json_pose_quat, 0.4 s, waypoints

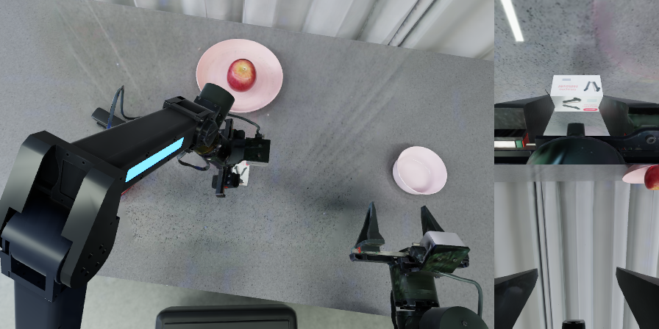R 245 -270 231, 99 -6 -14, 7 100 3, 85. L 369 -18 60, -7 -49 -87, 99 -10 -2, 54. Camera 150 7 715, 33 -6 -94, 0 -100 6
{"right": {"position": [0.245, -0.270, 0.231], "rotation": [0.656, 0.034, 0.754, -0.012], "gripper": 0.085}, "left": {"position": [0.369, -0.018, 0.060], "rotation": [0.163, 0.715, 0.650, -0.198], "gripper": 0.054}}

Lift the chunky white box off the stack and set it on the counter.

{"left": {"position": [0.380, -0.058, 0.045], "rotation": [0.181, 0.688, 0.677, -0.188], "gripper": 0.052}}
